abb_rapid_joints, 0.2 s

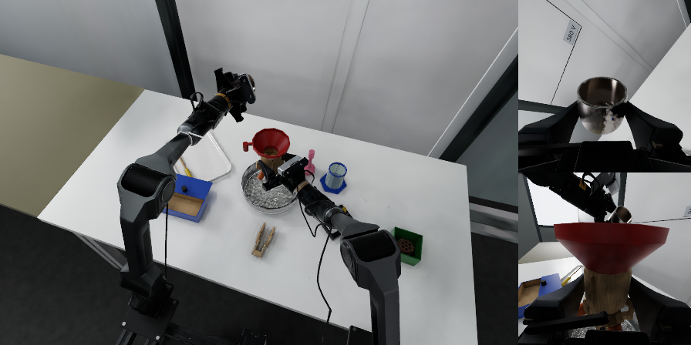R joints 35 128 -78 -31 -52 22, 451 107 183, 56 83 1, 83 -56 0, 64. L joints -2 111 -95 19 7 41, 598 266 297, 94 1 -33, -29 -48 -83, 73. Camera -109 -50 928, 55 19 -82, 33 -95 -1
T_ROB_R: MoveAbsJ [34.6,128.5,-78.1,-30.7,-51.6,21.6], vmax, fine, tool0;
T_ROB_R: g_MoveTo 64.0;
T_ROB_L: MoveAbsJ [-2.5,111.4,-94.8,18.6,7.4,40.8], vmax, fine, tool0;
T_ROB_L: g_MoveTo 73.5;

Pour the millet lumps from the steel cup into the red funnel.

T_ROB_R: MoveAbsJ [34.7,128.2,-78.1,-30.6,-51.3,21.9], vmax, fine, tool0;
T_ROB_R: g_MoveTo 52.1;
T_ROB_L: MoveAbsJ [-0.2,116.5,-96.7,22.9,-4.7,28.4], vmax, fine, tool0;
T_ROB_L: g_MoveTo 62.9;
